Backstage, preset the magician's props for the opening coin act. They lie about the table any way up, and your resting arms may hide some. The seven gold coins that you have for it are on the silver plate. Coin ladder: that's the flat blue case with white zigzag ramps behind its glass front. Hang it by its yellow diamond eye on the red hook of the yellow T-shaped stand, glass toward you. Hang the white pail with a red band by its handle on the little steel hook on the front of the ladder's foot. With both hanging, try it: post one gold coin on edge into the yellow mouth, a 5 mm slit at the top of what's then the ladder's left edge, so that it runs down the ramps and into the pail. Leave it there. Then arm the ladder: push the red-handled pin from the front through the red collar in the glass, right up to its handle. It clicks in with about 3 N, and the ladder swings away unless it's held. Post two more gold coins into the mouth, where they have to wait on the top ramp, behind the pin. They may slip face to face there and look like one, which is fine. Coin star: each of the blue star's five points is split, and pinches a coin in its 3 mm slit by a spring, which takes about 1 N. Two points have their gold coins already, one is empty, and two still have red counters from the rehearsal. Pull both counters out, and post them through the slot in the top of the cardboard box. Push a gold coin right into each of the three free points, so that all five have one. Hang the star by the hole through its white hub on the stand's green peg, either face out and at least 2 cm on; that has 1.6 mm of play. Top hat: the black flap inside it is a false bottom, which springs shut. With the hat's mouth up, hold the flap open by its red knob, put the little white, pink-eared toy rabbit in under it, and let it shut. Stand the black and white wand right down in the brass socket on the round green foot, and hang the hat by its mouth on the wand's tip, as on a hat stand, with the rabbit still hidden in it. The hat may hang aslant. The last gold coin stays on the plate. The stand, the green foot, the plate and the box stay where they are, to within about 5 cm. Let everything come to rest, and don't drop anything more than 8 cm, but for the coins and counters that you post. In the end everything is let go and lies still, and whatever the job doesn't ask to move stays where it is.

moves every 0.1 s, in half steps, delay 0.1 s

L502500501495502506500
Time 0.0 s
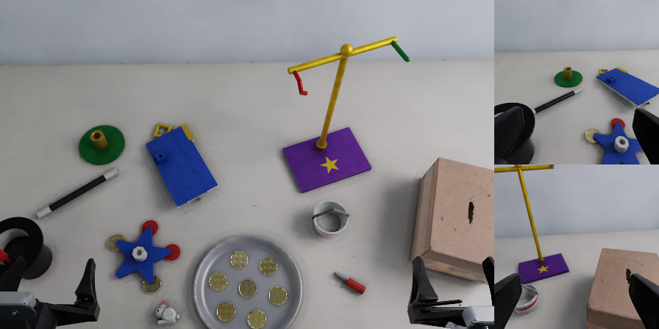C562 R569663297497516599600507502100 L420669299500529596600502499100

L504500502491506513500
L505500507480514528500
L508496511474520539500
L510494521465530557500
L510494529462536568500
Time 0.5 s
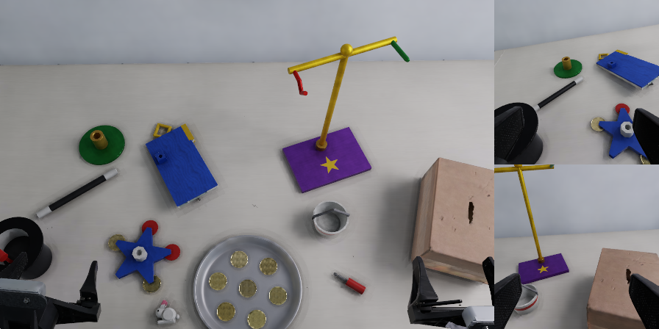C562 R569663297497516599600507502100 L421670300502544590597522487100

L514496540460542576500
L515498547461546579500
L517502555465546581500
L521504562466548582500
L526508569469550581500
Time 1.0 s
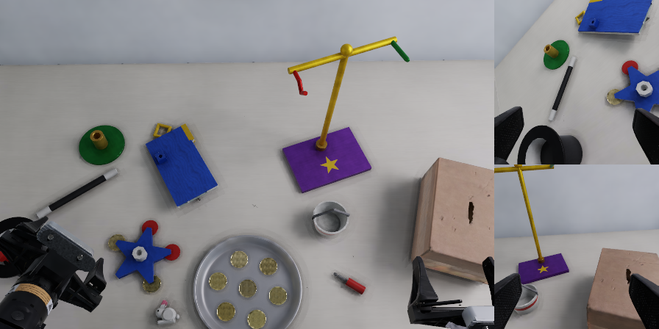C562 R569663297497516599600507502100 L425671310497569573562558447100

L533512574471552582500
L542520577474554581500
L548524579478556581500
L559530580480558582500
L567534582483558581500
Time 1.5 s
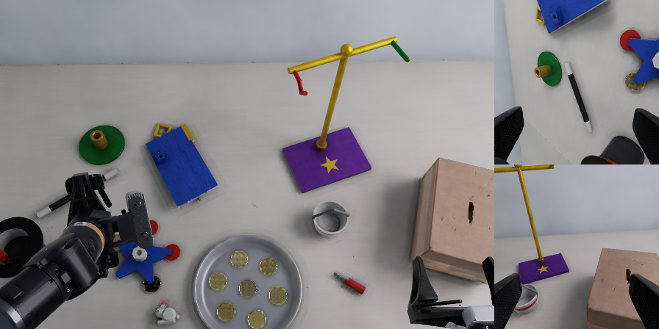C562 R569663297497516599600507502100 L434677326481577561498562421100

L577542578485558580500
L584550575487560581500
L592560567490562580500
L598564564492562579500
L592562550497556570500
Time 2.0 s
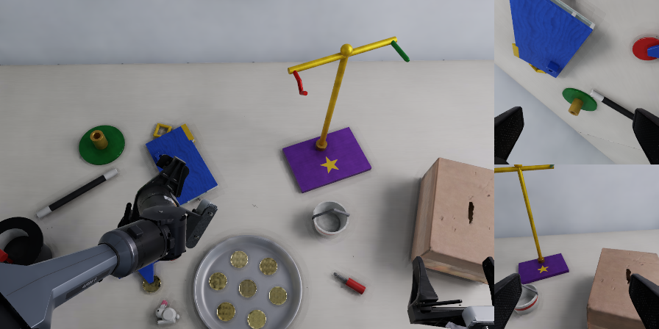C562 R569663297497516599600507502100 L453691340468570564435533431100

L583556541499550560500
L560540527501536543500
L544526519502526532500
L523508511505512518500
L510498507504506511500
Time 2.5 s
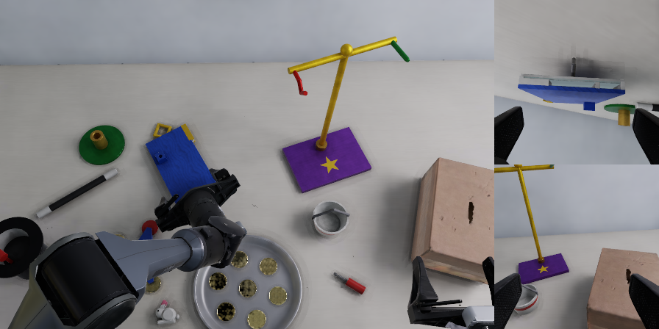C562 R569663297497516599600507502100 L465701345467563571413510451100

L502492505504502504500
L500492504
L500492504
L501492503
L499494502
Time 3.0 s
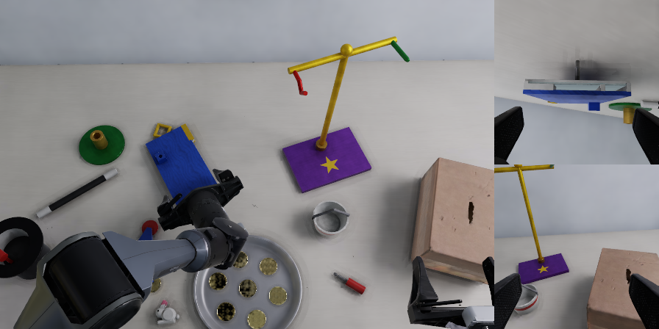C562 R569663297497516599600507502100 L466701346467561572413509452100

L501496503
hold
hold
hold
hold
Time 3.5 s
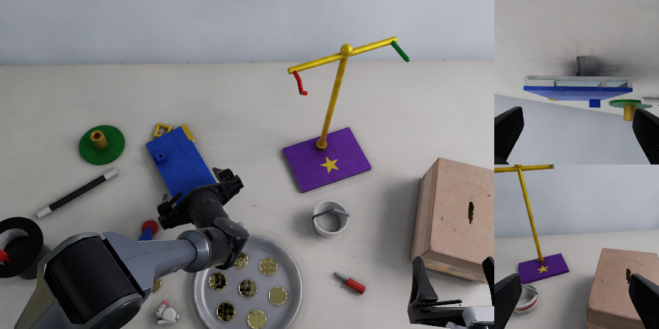C562 R569663297497516599600507502100 L466701346467560573412509452100

L497504505
L495508511
L491516522
L488524530
L483530539
L482534540499500497500
L486530533
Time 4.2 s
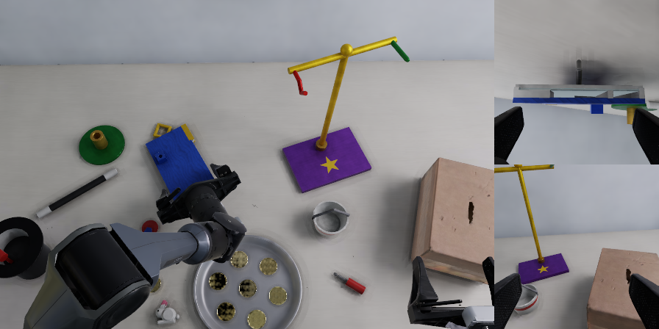C562 R569663297497516599600507502100 L463705352466559573413508452100

L489524526
L494516517
L498510513
L498508508
L500506504
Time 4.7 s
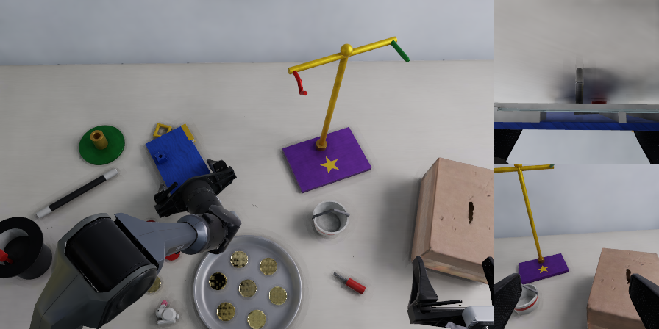C562 R569663297497516599600507502100 L462708355466559573412508452100

L499506502
L499504502
L499504502
hold
hold
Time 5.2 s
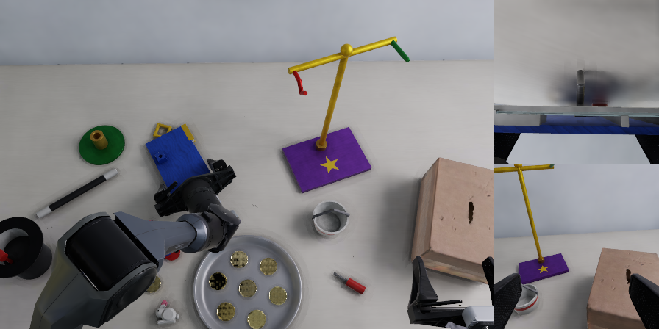C562 R569663297497516599600507502100 L462708355467560573412509452100

hold
L500500500500498500480
L500500500500498500480
L500500500500500500489
L498500499499500502489
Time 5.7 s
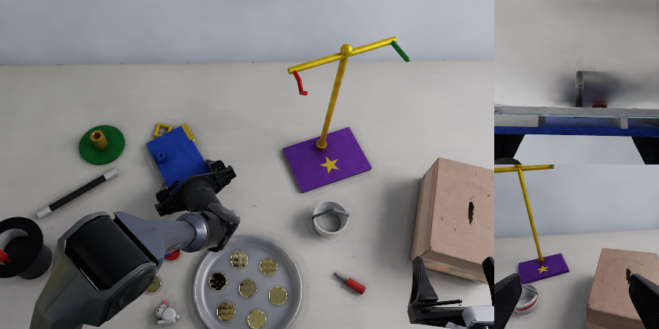C562 R569663297497516599600507502100 L462708356467560573413509452092

L498500499499498502489
hold
R496502500496500507500 L498492499
R493504501492498512500 L498484499
R484510501482496527500 L500466496499500497490
R477512502475496537500 L504446493499500493490
R460514500462496555500 L517430484498504477490
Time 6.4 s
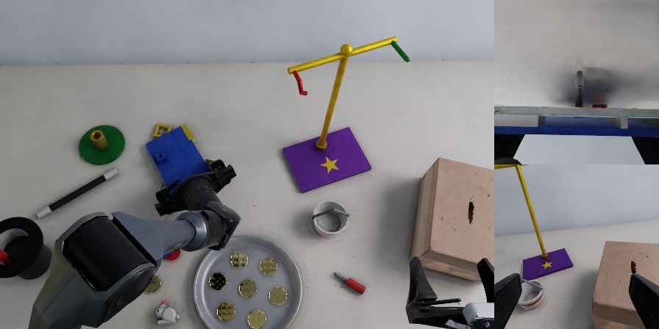C562 R567666297493525596598522502100 L463704355468562571413511452092

R447516499454494566500 L526424475494508463490
R430512492447494572500 L546426456491514442490
R420510490443494575500 L564428442488520425490
R409502486441494574500 L580418428490524412490
R402498483440494573500 L589408419491526406490
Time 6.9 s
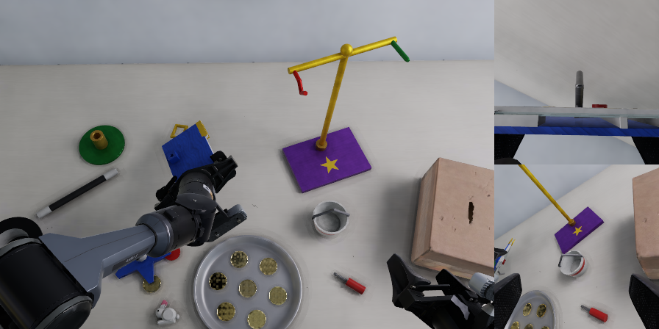C562 R552669295468551580575565488100 L474688345507573568421546459092

R396486480438494572500 L588398407490526403490
R393478478435496568500 L586394398490526403490
R393468478434496566500 L580400383483522403490
R389458476433494567500 L576408373478522404490
R387444476433492567500 L565418360466520405490
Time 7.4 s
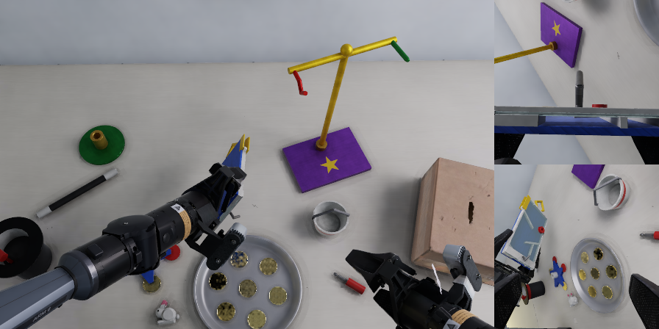C562 R532665291442559555543581459100 L488672325555560558455580461092

R386434477435490568500 L557424352459520406490
R402434483444488559500 L543422349453520405490
R415438487450490551500 L531416350450520406490
R440450490464492536500 L518416368455520415490
R457460492476494526500 L507418385459518424490
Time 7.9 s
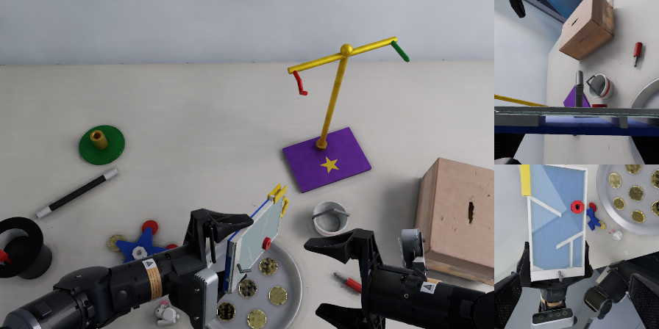C562 R513652288417547531514570430100 L494659295589528535501577436092

R476476495486494515500 L500432418470514443490
R485486495492494507500 L498444441479512456490
R491490496496496504500 L499458466487508471490
R495492497 L502466479494506481490
R494494499 L502472487498504486490
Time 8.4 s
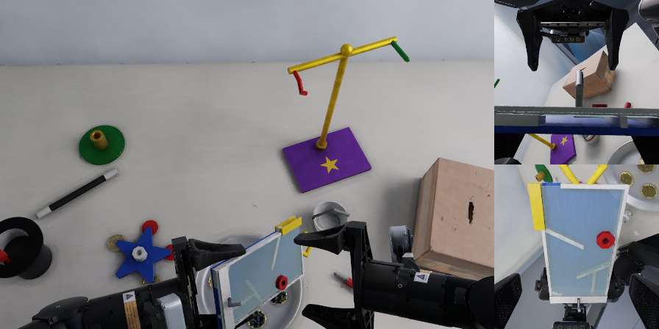C562 R512651288415545528512567427100 L494654287595515528511568427092

R495492497 L502476487499504488490
R496494500 L502478487499504488490
R498496499 L502478487499504488490
L502482492500502491490
L501488494499502493490
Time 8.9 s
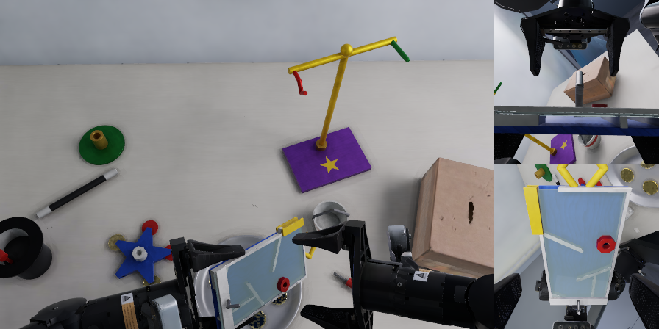C562 R511650287414544527512567426100 L494651286596511527513567427092

L501494498
hold
hold
hold
hold
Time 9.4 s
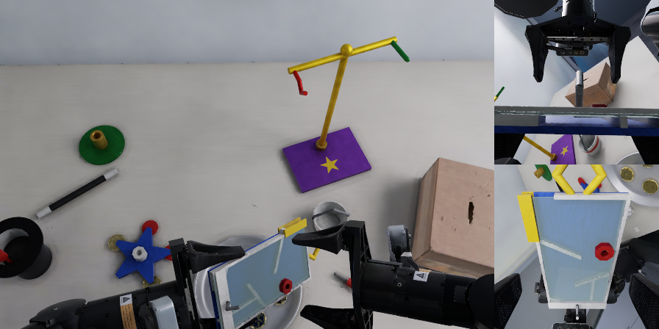C562 R511650287414544526512567426100 L494650285596509526514567427092

R494504504
R488506505
R478512509
R469518514
R461524516
R458528517
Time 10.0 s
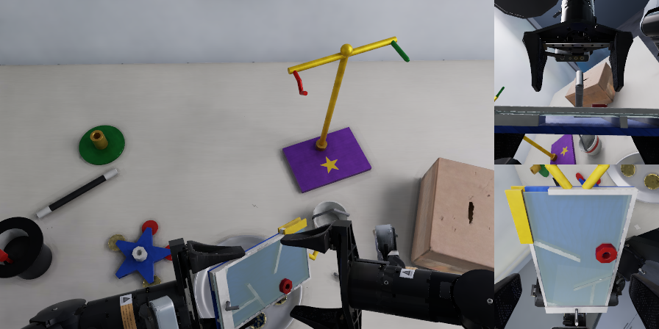C562 R505652288414544524513566426100 L494650285596509526514567427092

R466528514
R473526514
R484522510
R491516505
R496512503
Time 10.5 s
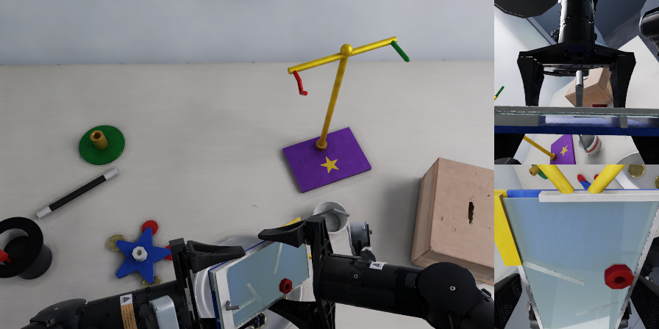C562 R499656291414544526511566426100 L494650285596510527514566427092

R500510500
R503510499
R504508500
R503508499
R503508499
R503508499
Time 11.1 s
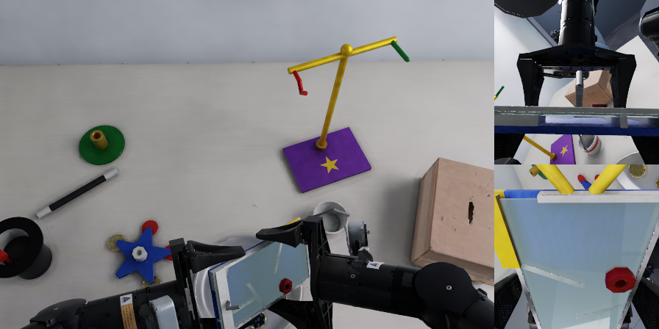C562 R499657291414545526512566426100 L494650285596510527514566427092

R503506499
hold
hold
hold
R500498500501500498480
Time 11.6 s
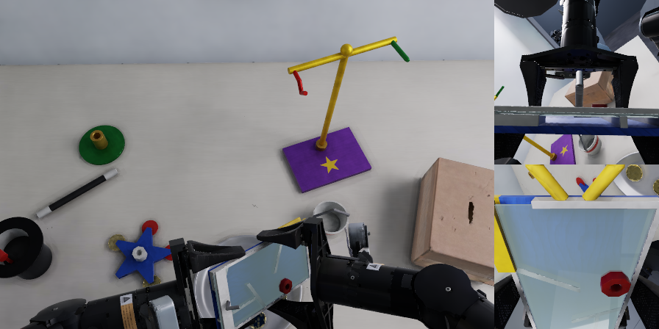C562 R500657291415545526512566426100 L494650285596510527514566427092

R500498500501500498480
R500498500500500500490
R499498502500500500489
R499498502503500499489
hold
L500500500502500501514
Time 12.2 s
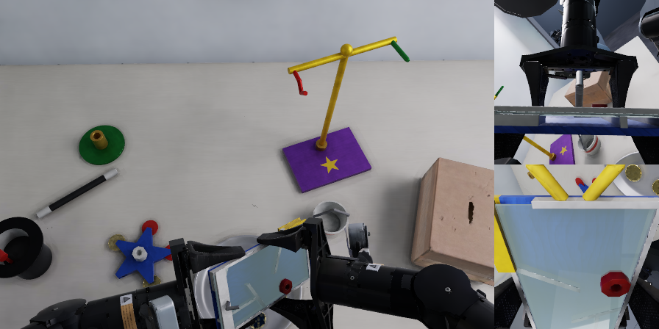C562 R500658291415545526512566426092 L494651285596510526514566426092

L500500500502500501509
L500500500502500501506
R498496499
R498496499
R498496499
R500496500
R500496500
R500496500
hold
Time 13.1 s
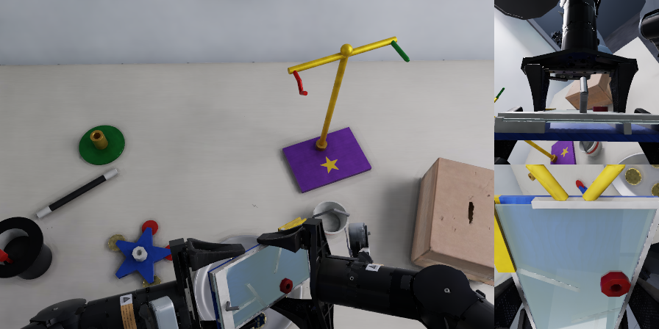C562 R500658291416546527513567427092 L494650285596509526514567427099

hold
hold
hold
hold
hold
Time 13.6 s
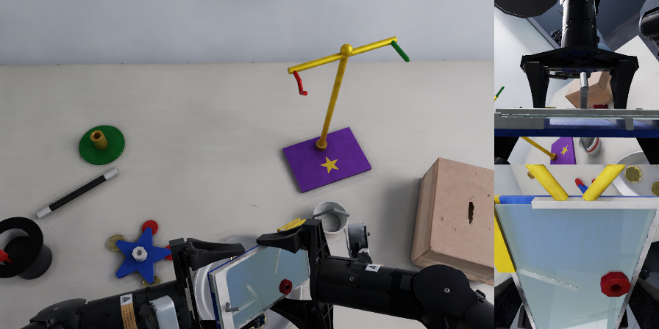C562 R499658291415546526513566426092 L494650285596510527514567427099

L488498496
L478496494
L459498489
L442502482
R501506498 L448504479
R502508496 L462506477493502501500
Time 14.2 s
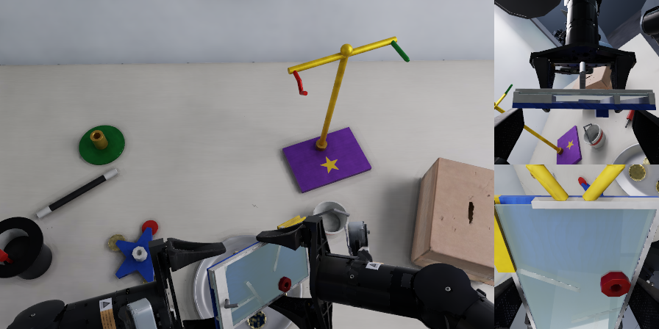C562 R499657291415545527512567426092 L486648285595509529515569429100

R502506496 L480510481493504501500
R502506496 L492512485493504501500
L497510487495504502500
L498510490
L499510493
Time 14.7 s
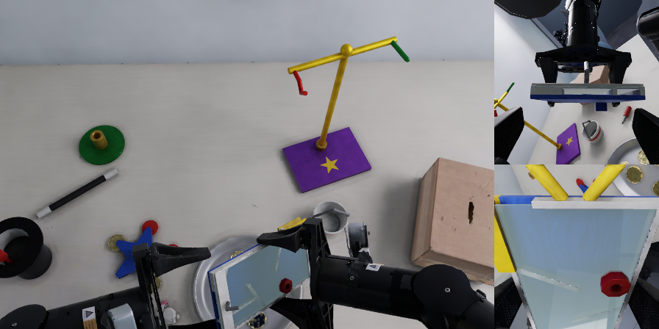C562 R500658291415546527513567427092 L483648283596510528514568428100

L499508493
L499506493
L500506496
L501504498
hold
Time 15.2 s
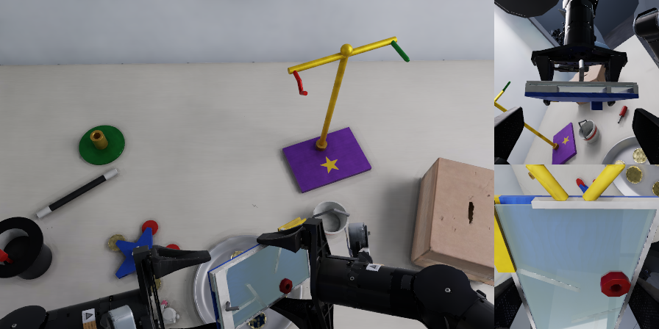C562 R500658291415546527513567427092 L483649282596510527513567427100

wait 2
L494496513501492498500
L489492526504486497500
L471482559504468497500
L457474588504452496500
R504500511504504497490 L428464614503436495500
R505500521510506494490 L408454628504424493500
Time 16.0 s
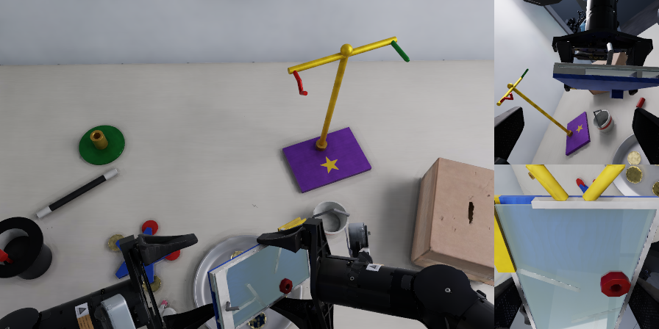C562 R500658291415546527513567427092 L477647293588508546530567432100

R515506546523510485490 L399452615503426490500
R525508566537512476490 L400456598500432491500
R536514589550512462490 L419466569499450493500
R543524604557514452490 L439474548500464496500
R552534611560512442490 L464482527502480496500
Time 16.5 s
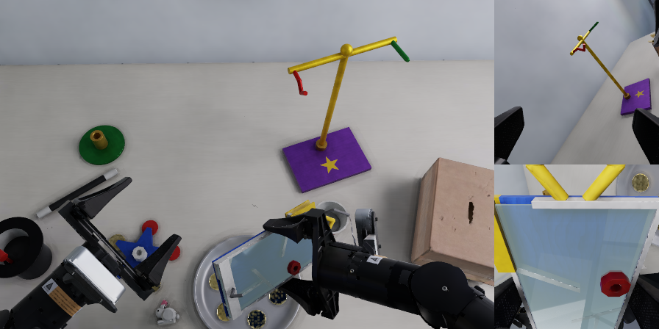C562 R504661302425552542522579442092 L460640310562504578557566451100

R555538610560508436490 L481486515501490498500
R555532605560502432490 L491488509503494499500
R553528604560498432490 L495488506
R550514603562496433490 L496490504
R546504601562494433490 L496490504
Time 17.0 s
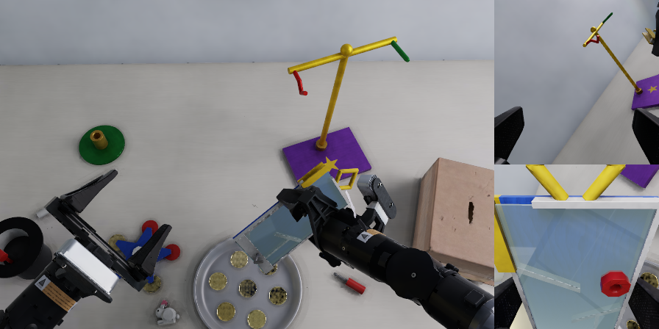C562 R515670320450559563558577474092 L458639312559503581560565454100

R539492597564490433490 L498492504
R534484595564488433490 L499494502
R525476590564486433490
R517468587566484434490
R507462581567484437490
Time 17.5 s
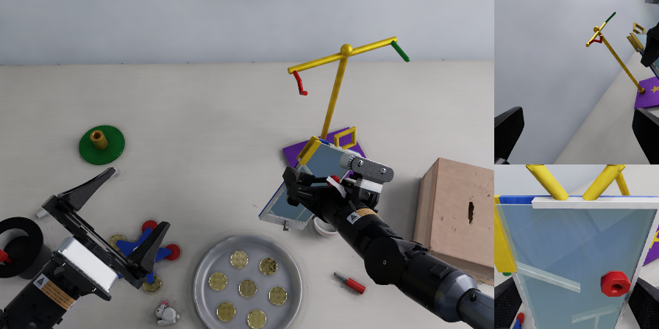C562 R520670337466550580588548508092 L457638312558502581560566455100

R499456575566482439490
R489454564561482448490
R485454553556482454490
R486460538544486466490
R489466528534490477490
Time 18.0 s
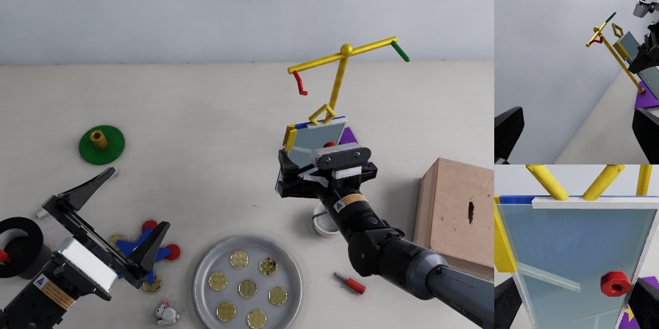C562 R519666347468532589595509531092 L457638312558502581560566455100

R494472522524496487490
R498476517519498494490
R500478513514500498490
R501478512512500499490
R501480512512502499490
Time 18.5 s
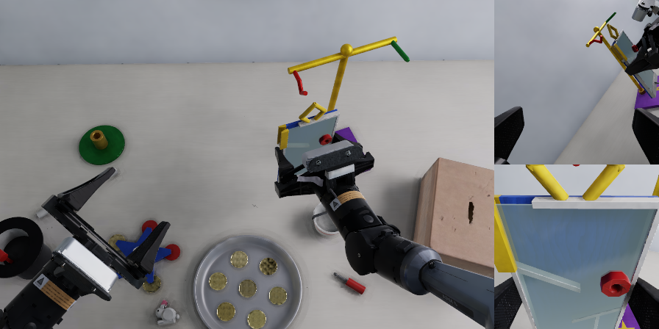C562 R518665349466528590594502534092 L457638312558502581560566455100

R501480512512502499490
R500482509509500500490
R501488507
R501496503
hold
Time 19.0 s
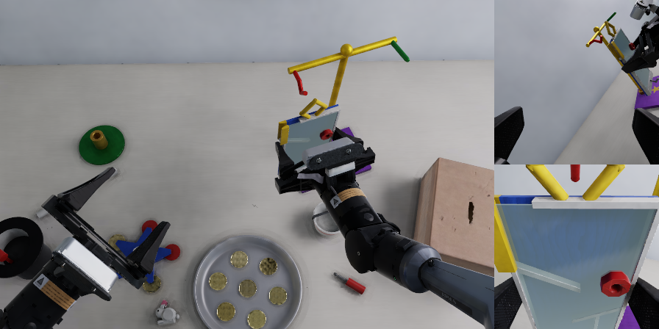C562 R518663350467525591594500534092 L457638312558502581560566455100

hold
hold
hold
R498502504
R496502509
R492500521
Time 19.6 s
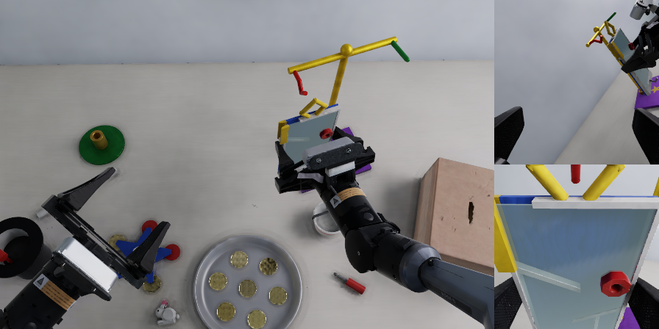C562 R518663351467524591594500534092 L457638312558502581560566455100

R489500528
R488506534
R487512536
R488520530
R489526523
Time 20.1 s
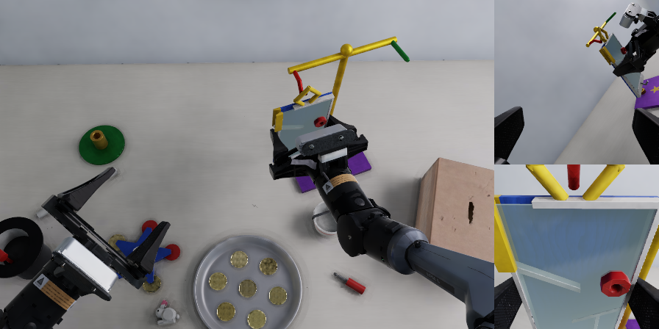C562 R515665358467524591594500534092 L457638312558502581560566455100

R493526514
R495520511
R497510505
R498508504
R499506502
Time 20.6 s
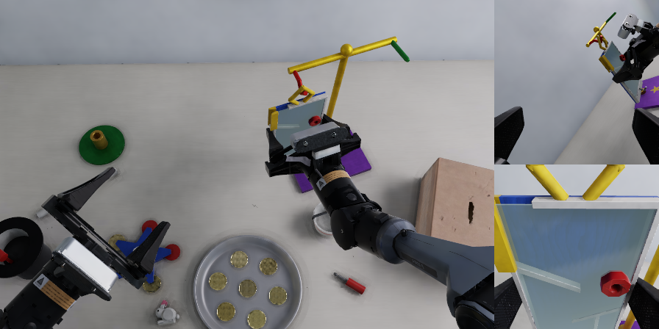C562 R514668360467524591594500534092 L457638312558502581560566455100

R500506500
R501504498
R501504498
R501504498
R501504498
R501504498
R500504500
R500504500
R500504500
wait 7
R501502498500502500514
R501502498500502500509
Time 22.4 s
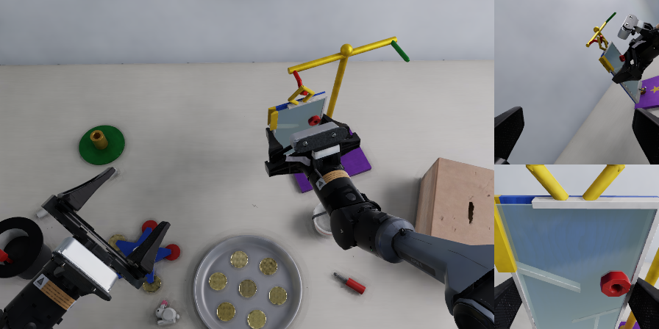C562 R514668360467524591594500534094 L457638312558502581560566455100

R501502498500502500506
hold
hold
hold
hold
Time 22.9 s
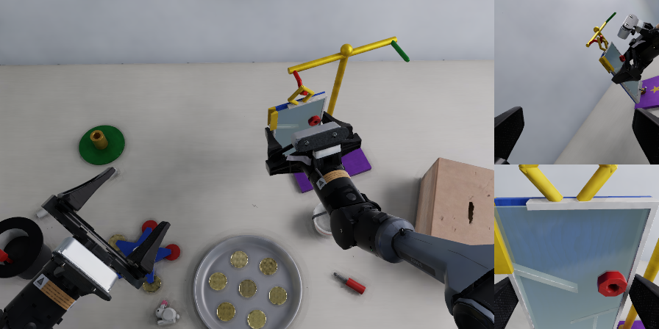C562 R515668360468524592594501533099 L457638312558502581560566455100

hold
hold
hold
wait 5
R501498494
R504496487
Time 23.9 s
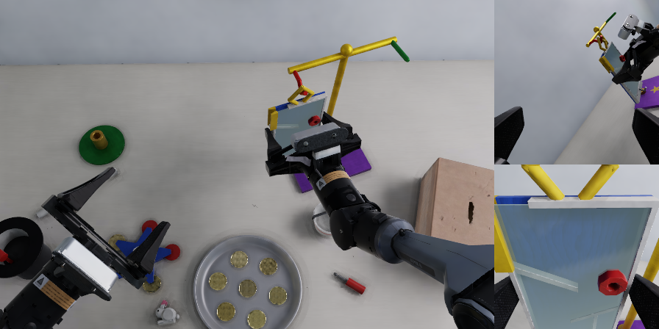C562 R515669359468525591594500533099 L457638312558502581560566455100

R511494470
R517486457500502500500
R528498443493506501500
R537516434484512501500
R548556425469520500493
